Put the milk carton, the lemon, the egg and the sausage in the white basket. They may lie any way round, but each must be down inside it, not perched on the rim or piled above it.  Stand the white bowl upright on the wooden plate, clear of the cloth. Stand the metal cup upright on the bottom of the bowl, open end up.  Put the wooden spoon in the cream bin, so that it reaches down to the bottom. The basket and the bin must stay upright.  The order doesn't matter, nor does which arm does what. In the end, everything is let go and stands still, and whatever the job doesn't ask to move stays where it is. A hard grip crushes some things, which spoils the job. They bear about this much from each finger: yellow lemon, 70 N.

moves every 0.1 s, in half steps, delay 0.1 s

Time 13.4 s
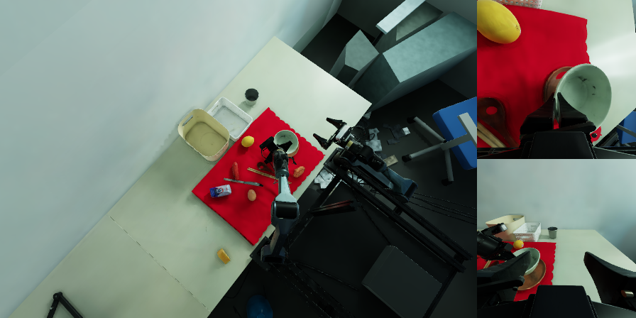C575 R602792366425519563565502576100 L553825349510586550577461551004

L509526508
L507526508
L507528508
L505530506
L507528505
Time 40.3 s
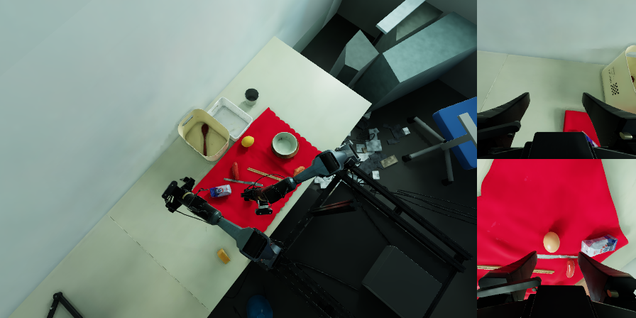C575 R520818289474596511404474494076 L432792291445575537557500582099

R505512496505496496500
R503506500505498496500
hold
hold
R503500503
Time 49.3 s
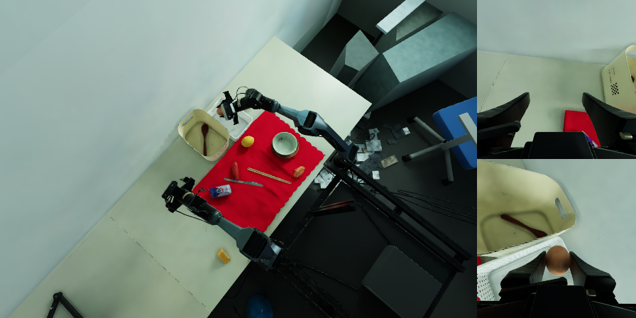C575 R479804392426567504469461587041 L432792291445575537557500582099

R484594512482508500490
R489586512487506498490
R493560514493506498490
R493548514
R493542514
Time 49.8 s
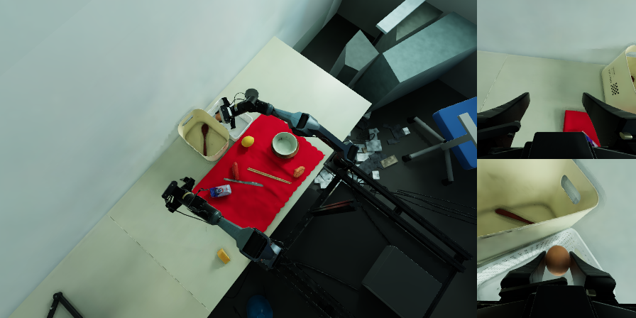C575 R477821392428569498471472591041 L432792291445575537557500582099

R493542514
R493542514
R498534513
R499534511
R499532511
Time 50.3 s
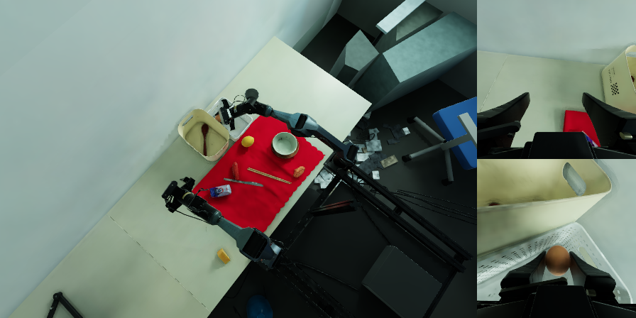C575 R476826392428569499471472592041 L432792291445575537557500582099

R499532511
R501534513
R501536510
R502534511
R502532511
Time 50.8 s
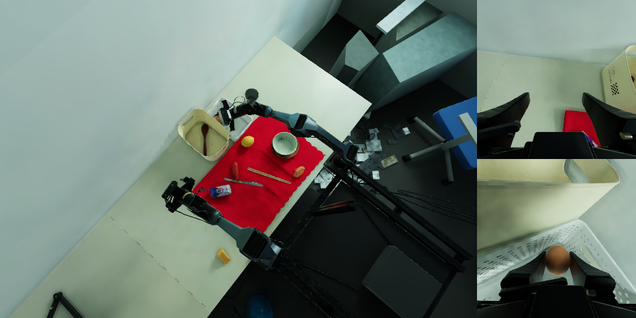C575 R476828392427568499472471592041 L432792291445575537557500582099

R504532510
R505532509
R505532509
R505532509
R505532509
R505530509
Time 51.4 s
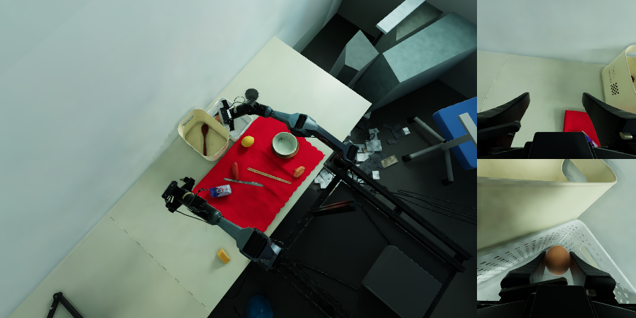C575 R475828393426567499473471592041 L432792291445575537557500582099

R505528503
R503504503
R500496503
R501496502
R501496502
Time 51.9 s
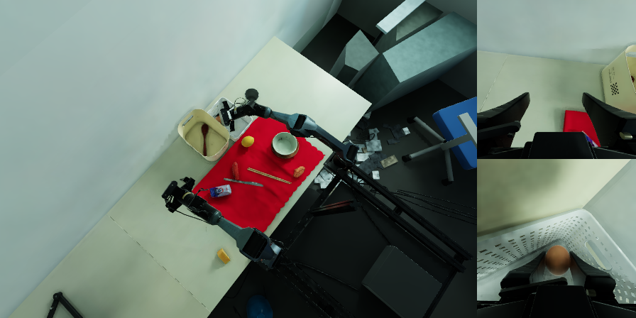C575 R476833393427568500473472592041 L432792291445575537557500582099

R501496502
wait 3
R500498500500500500514
R500498500500500500513
R500498500500500500510
R499496498
R497496497
R497496497
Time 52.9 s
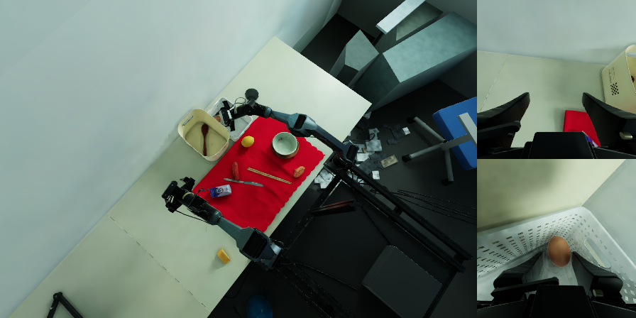C575 R477833394427569500473472592052 L432792291445575537557500582099

R499476496
R500454497
R510424494494502500500
R520398490492506499500
R536396484485512498500
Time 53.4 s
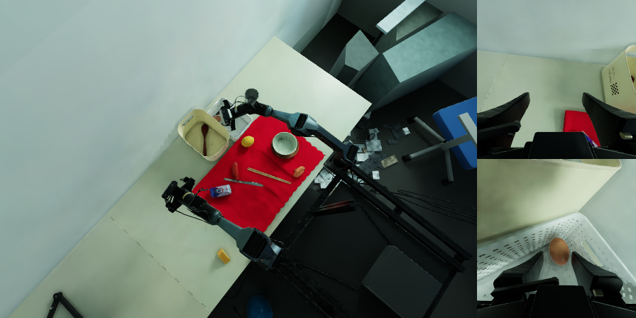C575 R478827393428570498473474593052 L432792291445575537557500582099

R551408479479516494500
R561434476476516491540
R567448473476518491540
R570460473476518491525
R569462469478518493506
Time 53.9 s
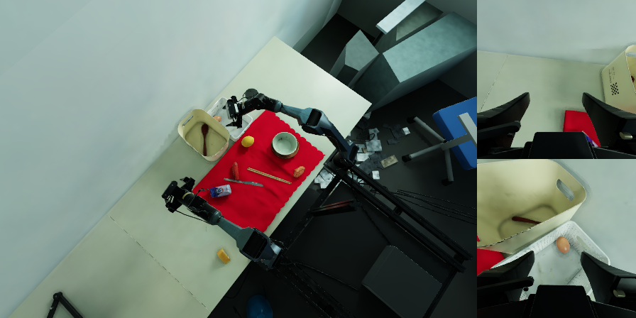C575 R489811388432574496482489598089 L432792291445575537557500582099

R569464469479520494500
R567468467479522494500
R566474466479524494500
R565478464479526494500
R561490457481528493500
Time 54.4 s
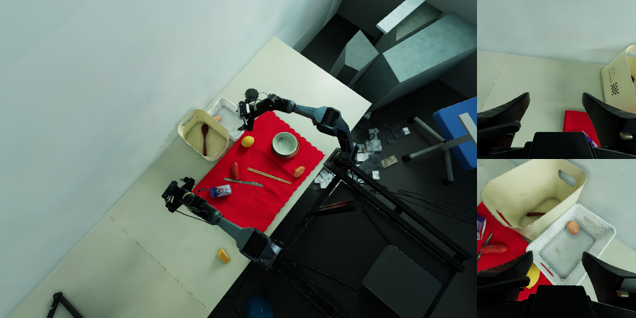C575 R505806381438578494496505600092 L432792291445575537557500582099

R557500453481532490500
R545518445487528485500
R533526444494522481500
R518520460498514486500
R512520468504508486500
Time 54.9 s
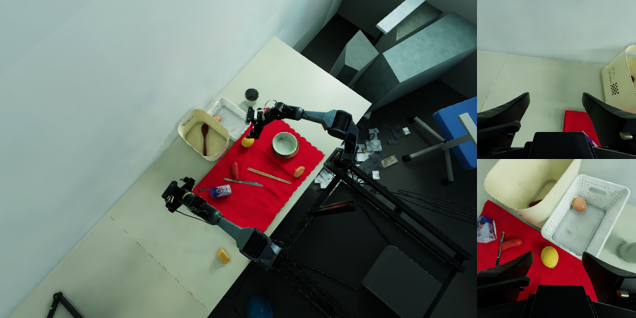C575 R517809370447585495516515597092 L432792291445575537557500582099

R509520471507506486500
R510522469508504485500
R510522469507504483500
R508516479504502489500
R505516485505502490500
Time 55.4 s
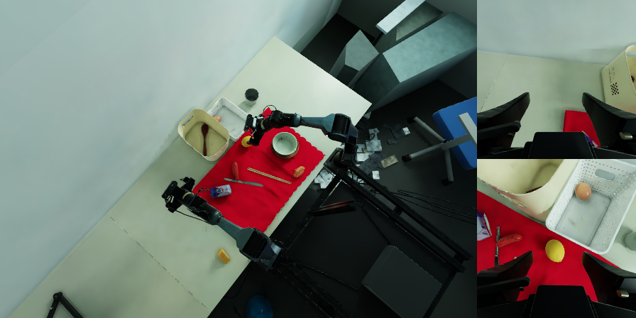C575 R519812364455589501522510597092 L432792291445575537557500582099

R504516486506502492500
R504518486508502491500
R505520485506502489500
R505522485506502489500
R504522486506502489500
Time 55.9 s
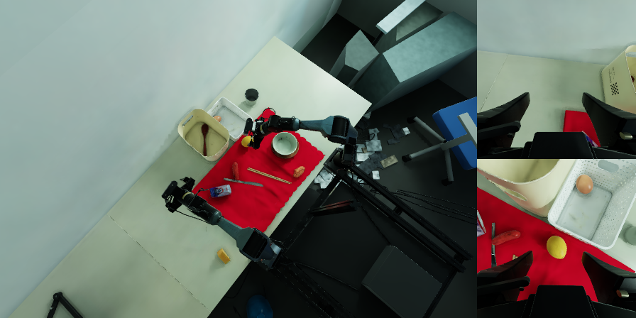C575 R520814362460592505524505597092 L432792291445575537557500582099

R501516489506500492500
R498510494505500496500
R496504498
R495504497
R495504497
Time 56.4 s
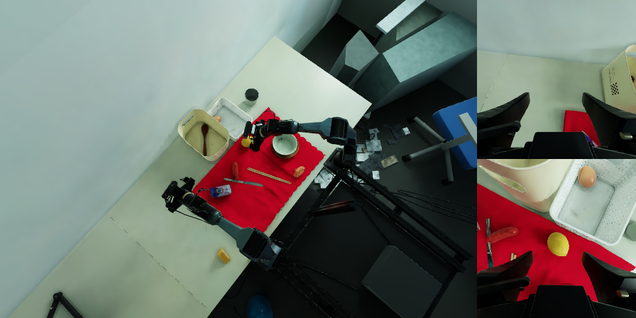C575 R521816360464593508525502597092 L432792291445575537557500582099

R496504498
R496504498
hold
hold
hold
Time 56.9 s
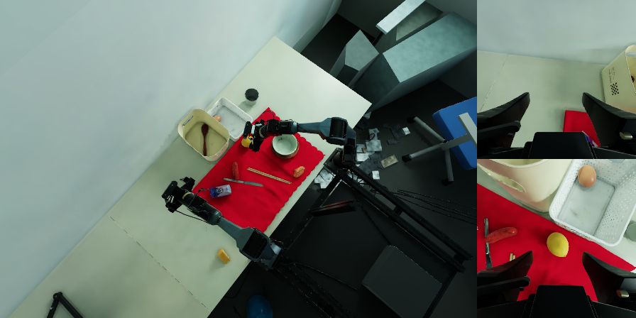C575 R521816360464593508525501597092 L432792291445575537557500582099

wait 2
R491518502
R486538505
R480552507
R478558509
R480554507
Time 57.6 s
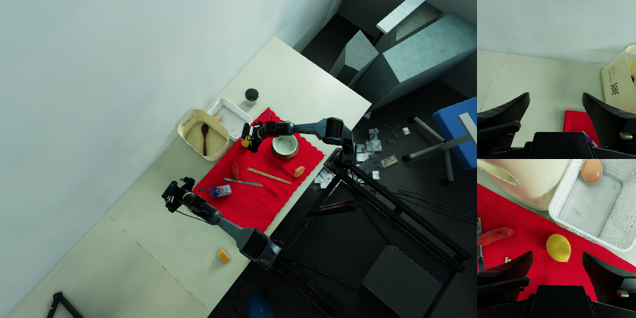C575 R519823360465593508525501597092 L432792291445575537557500582099

R481548506
R483540505
R484534506
R486526505
R488520505
